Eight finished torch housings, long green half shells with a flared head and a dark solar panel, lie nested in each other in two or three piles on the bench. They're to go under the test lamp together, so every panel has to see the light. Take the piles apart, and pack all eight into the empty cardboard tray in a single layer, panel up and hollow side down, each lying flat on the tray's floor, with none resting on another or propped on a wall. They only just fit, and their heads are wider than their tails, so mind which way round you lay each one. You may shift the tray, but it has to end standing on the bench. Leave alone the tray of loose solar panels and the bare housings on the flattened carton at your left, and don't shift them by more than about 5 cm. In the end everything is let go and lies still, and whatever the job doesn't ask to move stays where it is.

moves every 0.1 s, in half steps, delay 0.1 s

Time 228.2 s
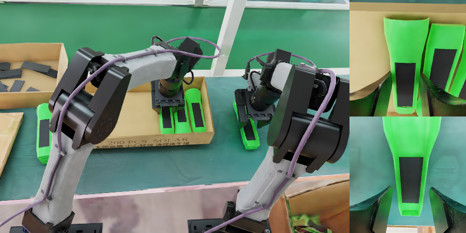C556 R575671363498597526600500510057 L510669372495594533599501511040

L503498496
L501500496
L499502496
L499500496
hold
R500500500498500500470 L500500498500500500514
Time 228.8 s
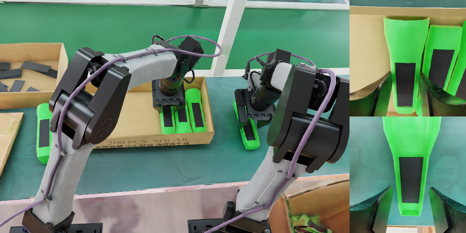C556 R575671363498597526600500510057 L511669373496594534599501511040

R500500500498500500470 L500500498500500500507
R500500500498500500482
R498500502500500500488
R498500502500500500488
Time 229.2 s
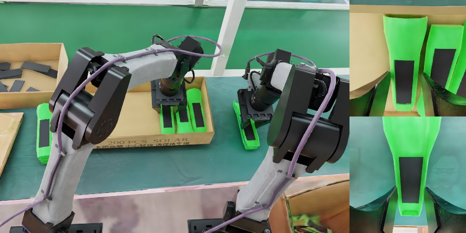C556 R575671363498597526600500510040 L511669373496594533599500511047

R498500502500500500488
hold
L498498500
L498494500
R500496498 L498486498
R499490494498500502490 L496478497502500500500
R497478493 L498468491500502498500
R494466491 L496458487499504496500
R485428503509496504490 L480432467482504486500
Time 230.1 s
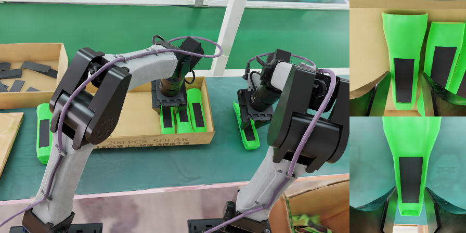C556 R574671362497597524600500510040 L511669372496595532599501511047

R476392516524494505490 L465406452468504475500
R440352543555482513490 L439386437448500455500
R399324567583468523490 L410378429431492439500
R359326580600452530490 L402386427427484426500
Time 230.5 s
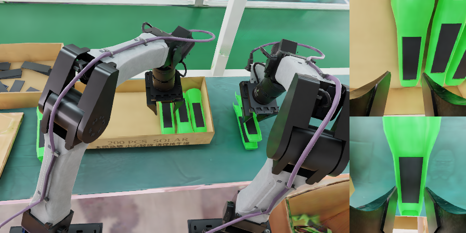C556 R571658364495594534599501513040 L506660367508598516599490513047

R340344584605440535490 L416392422427480418500
R332368576603430537490 L441388427437476410500
R330372574605424535490 L460380437446470403500
R329370559607420534490 L464376456455462401500
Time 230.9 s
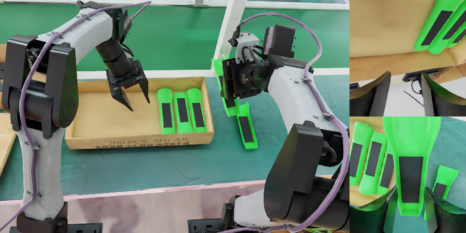C556 R549641373468569565592505540040 L489648363542590489586464537047

R328362545610416532490 L463376470461456400500
R331364519611414528490 L460382488468450404500
R333368499613410527490 L457388500472444407500
R342386472612410523490 L465406501473448421500
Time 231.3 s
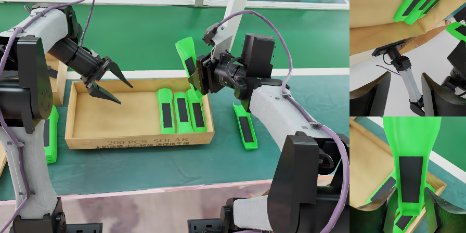C556 R525633378434535566570497571040 L480637362578561490552444565047

R352404454610412520490 L473418503475454434500
R371430433605418517490 L493436496479470453500
R383444421603422515490 L504448489482480468500
R406460422589436514490 L507456487486488479500
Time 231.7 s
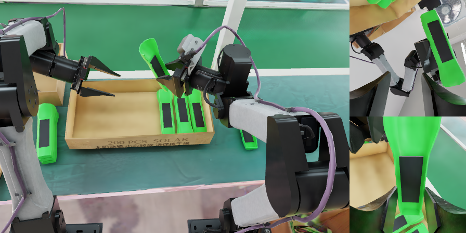C556 R503630373409506541538473588040 L475632363592539501524443578047

R423472425575448511490 L502460488489490484500
R446480442553464509490 L500460490495492487500
R462486458538476506490 L500462490496492489500
R479482473529486506490 L500462490496494489500
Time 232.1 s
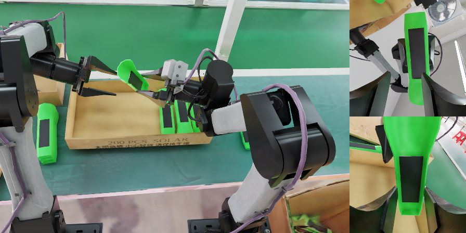C556 R490632366402495518518455587040 L476632363593536501520445581047

R488480479524492505490 L500464488496494489500
R495478483520494504490 L500468490496494491500
R497478483518494504490 L497480493495496493500
R497480483518494504490 L496490497497496495500
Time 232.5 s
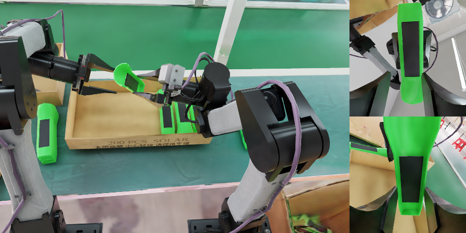C556 R489632365401494515516451586040 L477628362594533503517445581047

R497480483518494504490
R497482485514496503490
R498486489510498502490
R499488494508500502490
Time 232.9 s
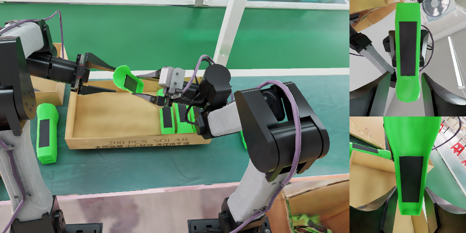C556 R488631363401493513515448584040 L476627362595531504514446583047

R500488498
R500490498
R500490500
R500492500
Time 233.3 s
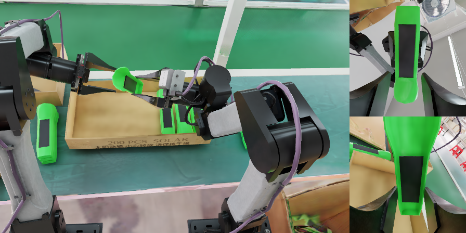C556 R488631362401492512514445583040 L476627362595531504514446583047

hold
hold
hold
hold
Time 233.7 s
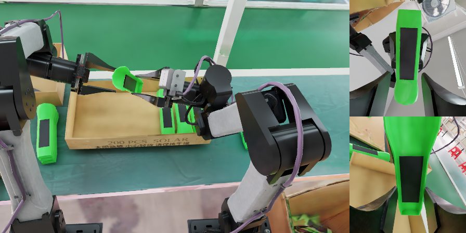C556 R488630362401491512514444582040 L476627361595531504514446583047

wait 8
L506496499502500500512
L513490496502498500512
L524488495502498500508
L531488496
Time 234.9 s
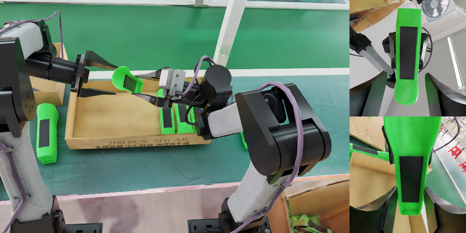C556 R488630362401492512515445582040 L476626361595532505514445583058

L533490498
L533496500
L528498502
L526496501
